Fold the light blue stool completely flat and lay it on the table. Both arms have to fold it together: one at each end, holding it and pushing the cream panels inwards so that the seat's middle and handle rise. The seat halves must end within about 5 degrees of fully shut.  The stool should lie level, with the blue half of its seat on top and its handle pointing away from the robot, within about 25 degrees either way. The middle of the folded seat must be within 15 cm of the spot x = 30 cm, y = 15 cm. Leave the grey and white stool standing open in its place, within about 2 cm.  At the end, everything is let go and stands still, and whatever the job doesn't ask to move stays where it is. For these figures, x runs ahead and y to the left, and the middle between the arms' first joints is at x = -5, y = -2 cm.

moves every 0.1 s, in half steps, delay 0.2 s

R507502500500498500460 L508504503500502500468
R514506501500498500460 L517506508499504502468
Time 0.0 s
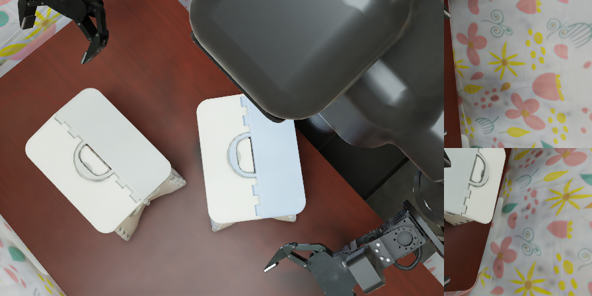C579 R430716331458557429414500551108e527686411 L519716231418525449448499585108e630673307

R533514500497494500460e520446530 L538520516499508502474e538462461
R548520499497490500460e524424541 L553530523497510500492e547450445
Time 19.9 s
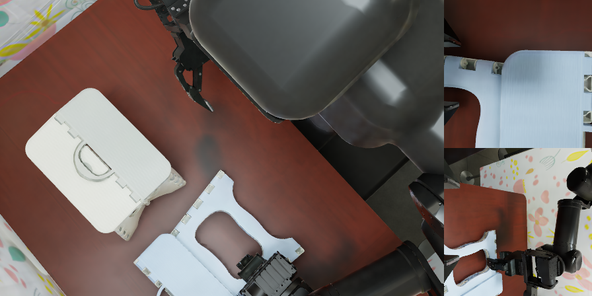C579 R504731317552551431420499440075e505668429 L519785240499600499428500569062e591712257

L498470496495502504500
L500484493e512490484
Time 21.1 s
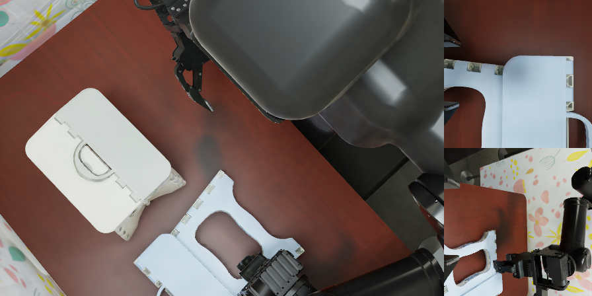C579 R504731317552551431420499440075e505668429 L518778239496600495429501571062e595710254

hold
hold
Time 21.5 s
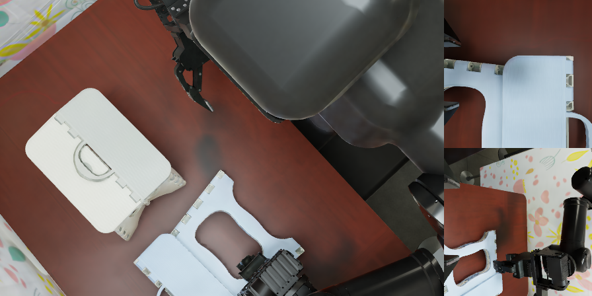C579 R504731317552551431420499440075e505668429 L518778239496600495429501571062e595710254

hold
hold
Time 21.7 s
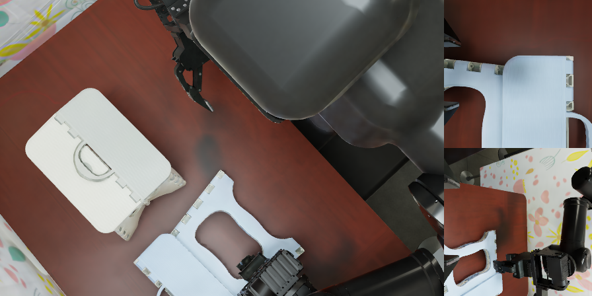C579 R504731317552551431420499440075e505668429 L518778239496600495429501571062e595710254

hold
hold
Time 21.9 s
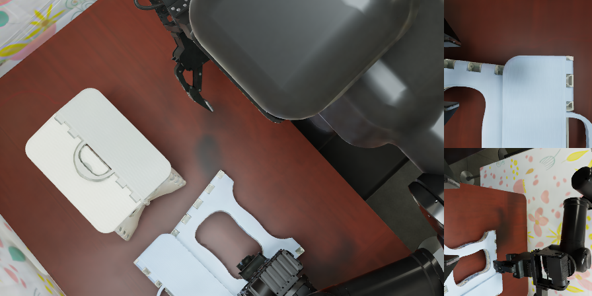C579 R504731317552551431420499440075e505668429 L518778239496600495429501571062e595710254

done
